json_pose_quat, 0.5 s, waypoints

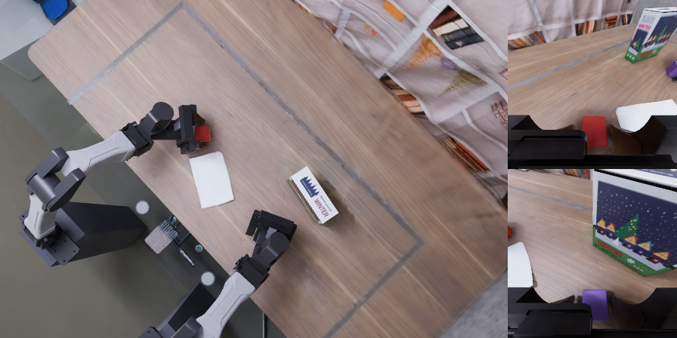R 490 -185 19, 66 32 -68, 43 -90 0, 74. L 530 155 17, 67 -52 -52, -61 -79 1, 74. Camera 463 -128 1437, 7 7 -99, 72 -70 0
{"right": {"position": [0.490, -0.185, 0.019], "rotation": [0.090, -0.895, -0.203, -0.388], "gripper": 0.074}, "left": {"position": [0.530, 0.155, 0.017], "rotation": [0.163, 0.827, -0.276, 0.462], "gripper": 0.074}}

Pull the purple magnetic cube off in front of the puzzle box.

{"right": {"position": [0.478, -0.190, 0.075], "rotation": [0.090, -0.897, -0.202, -0.382]}, "left": {"position": [0.520, 0.160, 0.063], "rotation": [0.164, 0.830, -0.275, 0.456]}}
